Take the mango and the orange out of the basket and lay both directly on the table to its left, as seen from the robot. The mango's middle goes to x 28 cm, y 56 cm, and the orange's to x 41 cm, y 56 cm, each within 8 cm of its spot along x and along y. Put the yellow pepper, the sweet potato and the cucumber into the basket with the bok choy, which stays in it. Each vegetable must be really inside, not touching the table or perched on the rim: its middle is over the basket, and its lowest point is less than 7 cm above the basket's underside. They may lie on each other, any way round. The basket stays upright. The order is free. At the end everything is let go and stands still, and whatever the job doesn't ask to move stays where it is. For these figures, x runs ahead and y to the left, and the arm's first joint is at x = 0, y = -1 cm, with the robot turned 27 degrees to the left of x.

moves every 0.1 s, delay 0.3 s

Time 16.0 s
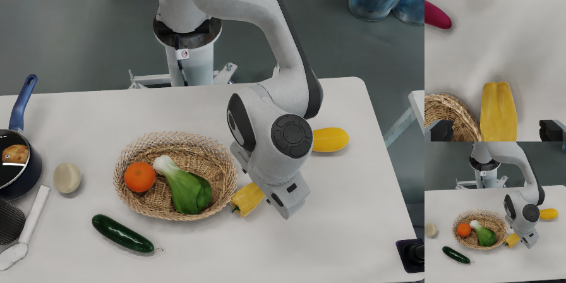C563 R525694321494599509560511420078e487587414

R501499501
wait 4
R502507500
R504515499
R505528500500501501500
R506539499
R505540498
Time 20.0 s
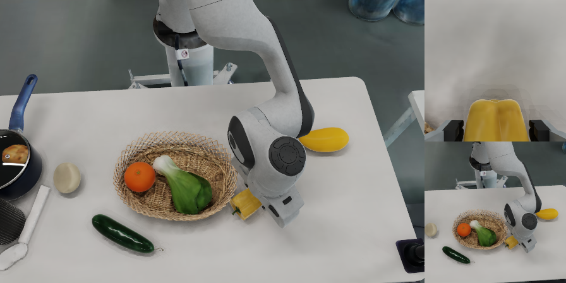C563 R527713321493599509559511420055e489598409

R500500501501500499495
R501500501501500499506
hold
R501500502
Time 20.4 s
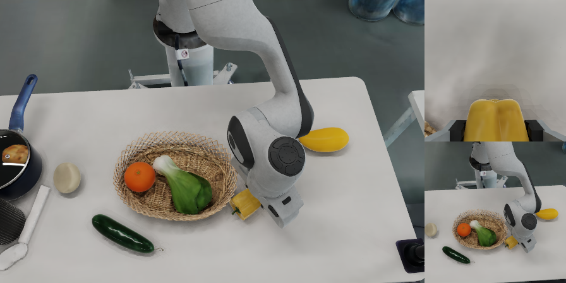C563 R526713321493599509558511420050e489598408

hold
hold
hold
hold
hold
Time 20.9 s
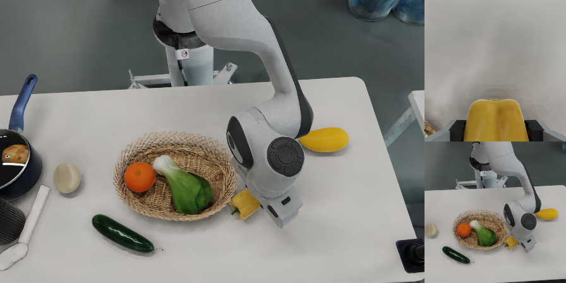C563 R526713321494599509558511419050e489598408

R505496498
R510493495
R511480494
R509469493
R504453494499501501500
R498439498
R482437509498510501500
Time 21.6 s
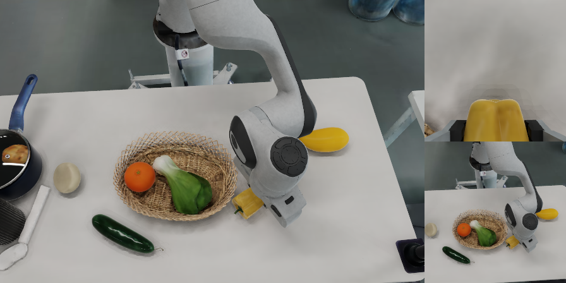C563 R529711321494599510559511420050e489597409

R468441520497517501500
R448458537496531501500
R433473550495542501500
R425486556493550501500
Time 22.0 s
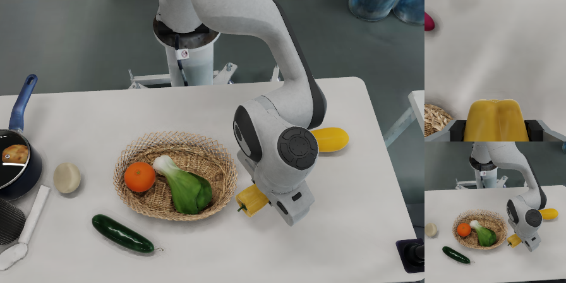C563 R529698319495599509556510418050e488591412

R423492559492554501500
R426498559492551501500
R431501556492547501500
R447509546493535501500
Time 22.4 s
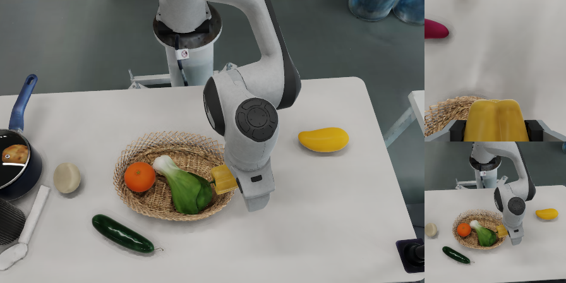C563 R512692329499600508522508403050e482578421

R460517536494524501500
R478521523495515500500
R490522513496509500500
R496521506497506500500
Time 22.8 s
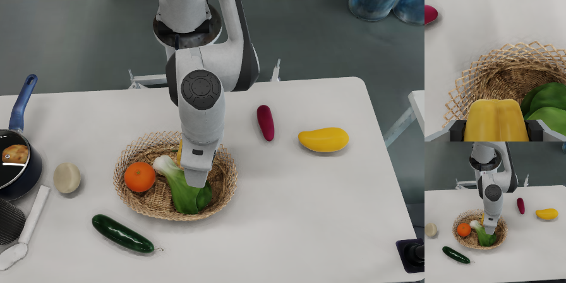C563 R491697343500600504479504402050e477570428

R498522500497504500500
R498520498497504500500
R498518498497504501500
R497511497497504501500
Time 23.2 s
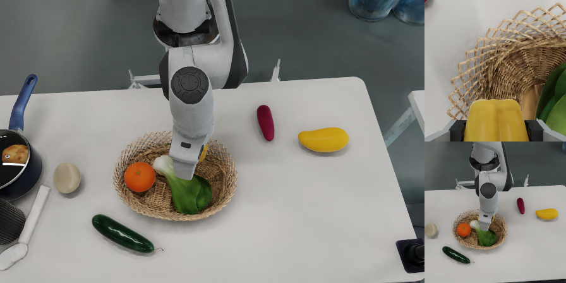C563 R489703348501600504474504403050e476571428

R497505496496503501500
R497500494496503501500
R497498494496503501500
R497498495497503501500
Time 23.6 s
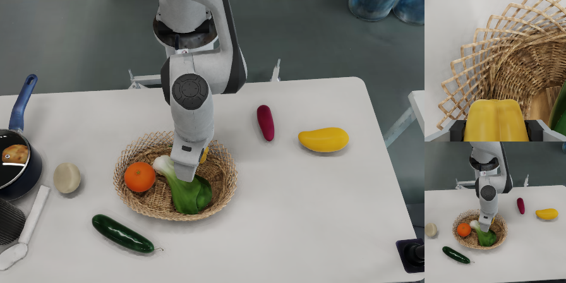C563 R489708349501600504473504404050e476573425

R496498495497503501500
R497498496497502501500
R498499498
hold
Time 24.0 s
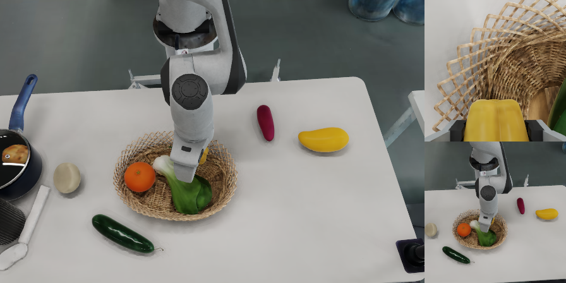C563 R489708348501600502472503404050e476573425

hold
R501500502
hold
hold
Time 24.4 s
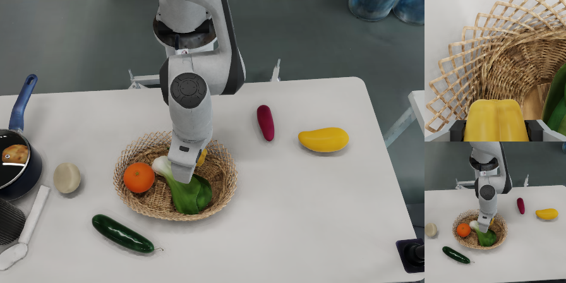C563 R488708347501600500471500404050e477573425

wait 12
R499499500500500500514
R499499500500501500510
R500499500500501500507
hold
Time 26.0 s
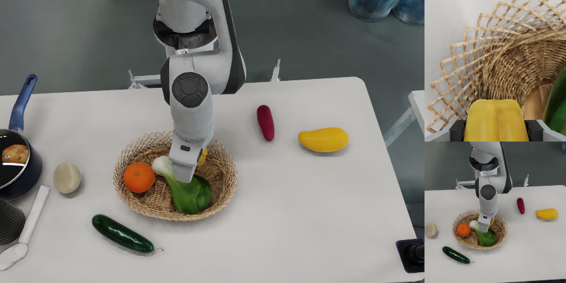C563 R488708347500600500471500404051e477573425

hold
hold
hold
hold
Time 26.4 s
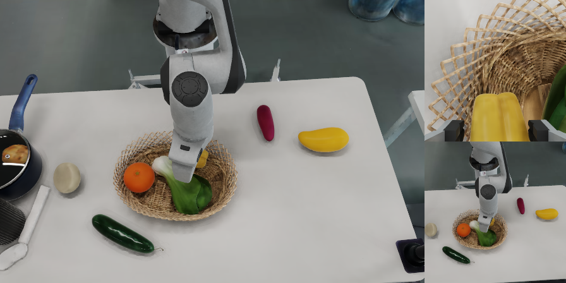C563 R488708347500600500471500404058e477572426

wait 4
R500491501
R500481501
R493464498
R486451495
R463449486
R444452478
R430466471
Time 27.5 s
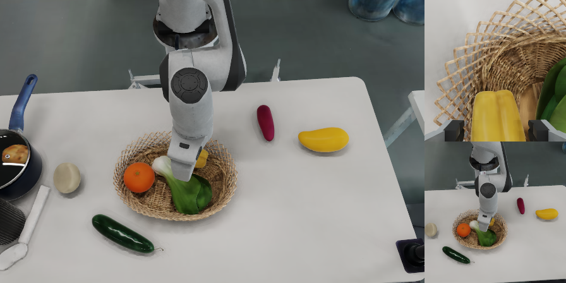C563 R487702346500600499470499405058e476570428

R424479466502498499500
R435491467503498498500
R448499469503497498500
R467505473502497497500
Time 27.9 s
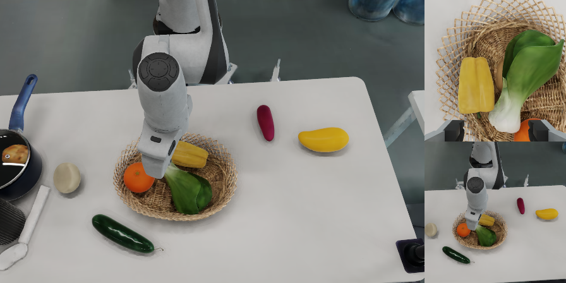C563 R468688340498600498469498405058e471566433

R481508477502497497500
R493509482502497497500
R500507486502497497500
R502506489502498496500
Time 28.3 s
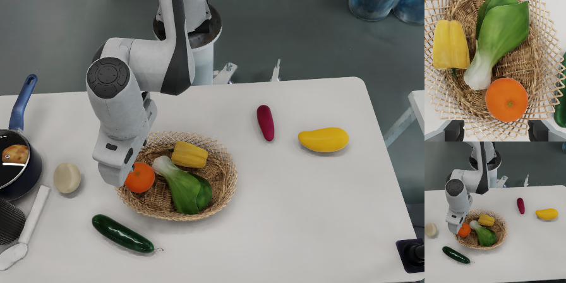C563 R454686335497600499469498405058e466567432

R503504490502498497500
R503504491502498497500
R503504491501498497500
R503504492501498497500
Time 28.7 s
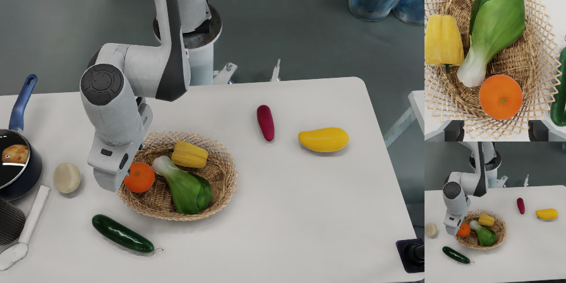C563 R452687334497600499469498405058e465569430

R503504494
R502503496
R502501498
hold
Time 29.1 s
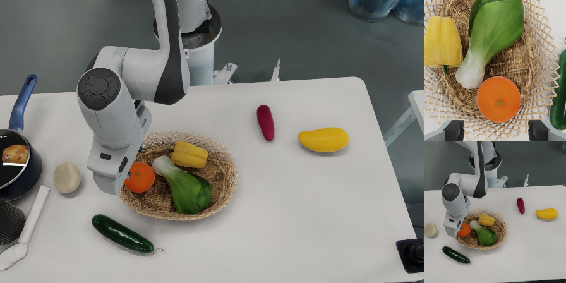C563 R452688332499600500471500404058e465570429

R501498501
R501498502
R500498502
R500498502
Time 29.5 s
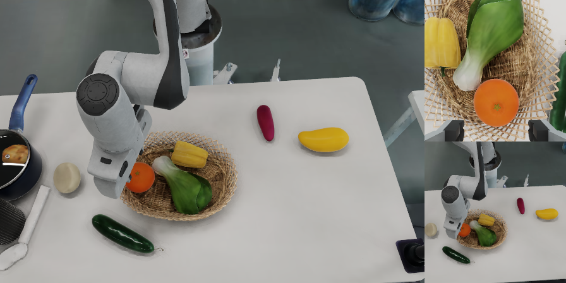C563 R453689331500600501471501404058e465571428

R500498502
R500498502
R500498502
R500498502
R500498502
R500498502
R500498502
R500499502
R500500503
R500501503
R500501502
hold
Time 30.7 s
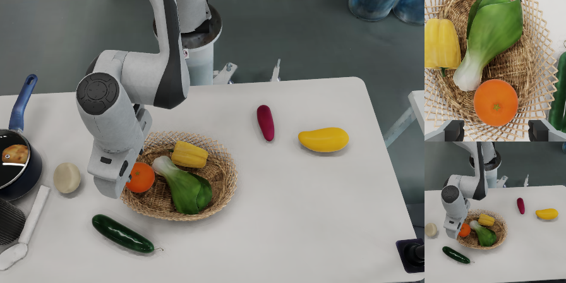C563 R453688331500600501471500404058e465571428

hold
hold
hold
R499507498500498500521
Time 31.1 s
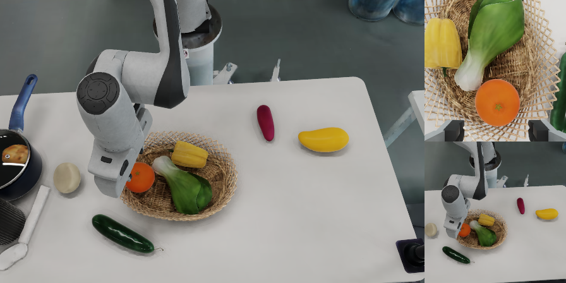C563 R453688331500600501471501404058e465571428

R498515496500495500521
R497528496500490500513
R496540495499485500500
R496544494499487500500
R496542494499491500500
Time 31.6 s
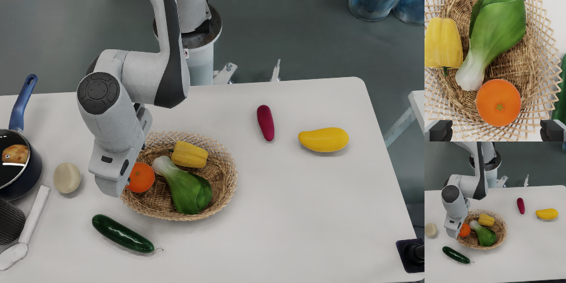C563 R453689332500600502474502404079e465572427

R496536494498494501500
R497529492498496501500
R497523492498497501500
R497520492498497501500
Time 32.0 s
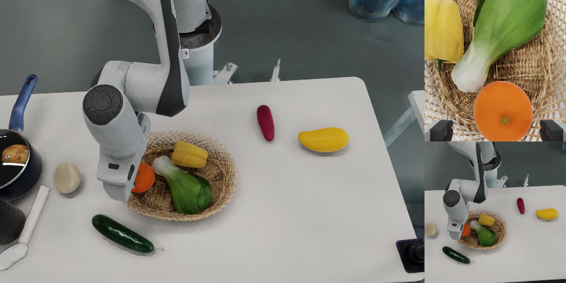C563 R453698333501600502481503402078e464575424

R497516492498497501500
R497513492498497501500
R496511492498497501500
R496509491498497501500
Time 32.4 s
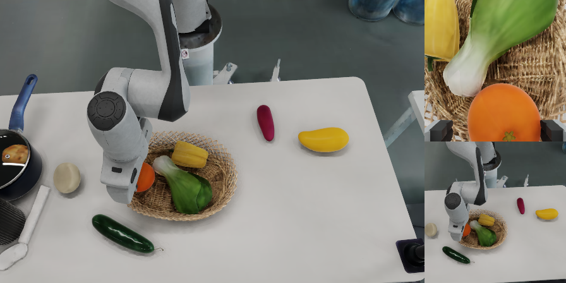C563 R453704333501600502482502402078e463577422

R496509492498497501500
R496509492498497501500
R497508492499497501500
R498506493
